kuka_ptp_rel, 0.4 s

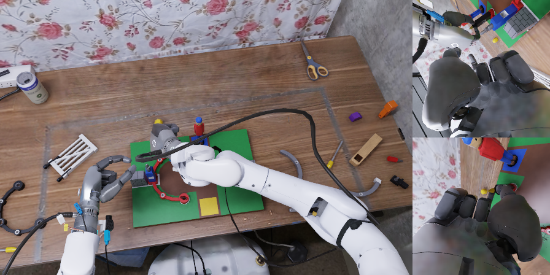R joints -15 -23 -61 -102 -88 17 50, 570 53 119, 53 -50 -68, -70 -72 -1, 7, tips -62 -156 221, -60 -171 223, -24 -140 128, -9 -151 127, 10 -155 115. L joints 87 27 -6 -133 -12 19 3, 476 180 220, 34 -91 -23, 79 41 -45, 23, tips -65 156 207, -65 188 207, -31 151 116, -11 156 108, 6 158 101. Camera 112 38 1037, 45 -8 -89, -17 -98 0

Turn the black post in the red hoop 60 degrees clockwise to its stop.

R: PTP_REL {A1 -0.18, A2 1.80, A3 -0.12, A4 0.91, A5 -0.94, A6 -1.74, A7 2.50}
R: GRIP(0.0)
L: GRIP(23.6)
